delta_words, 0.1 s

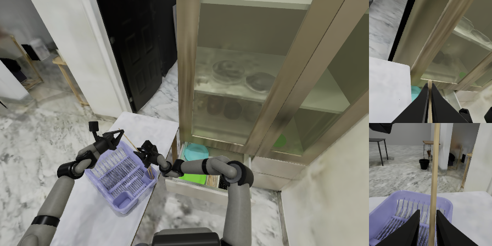R -238 724 460, -90 8 42, 42 0 91, 19. L -290 608 489, 54 14 83, 77 -48 -42, 3. Camera 986, 0 74 67, 100 0 0

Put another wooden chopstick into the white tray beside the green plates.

R right 1 down 2 away 2 tipnear 1 cw 1 close 19 L right 0 close 3
